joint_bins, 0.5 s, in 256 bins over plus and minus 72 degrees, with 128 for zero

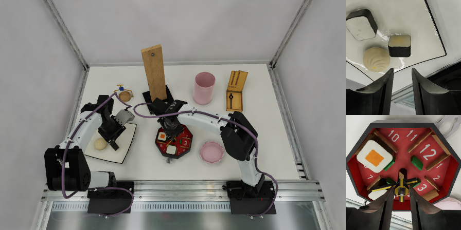R joints 55 116 93 -55 5 23, 231 28 85, 20 13 -97, 52 -86 -1, 21. L joints -2 78 54 -62 3 44, 208 314 99, 5 -6 -100, -71 -70 1, 27. Camera -160 2 970, 49 3 -87, 0 -100 -3

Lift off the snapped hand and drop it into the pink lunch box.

128 127 129 125 128 128 0 128 128 128 128 128 128 80
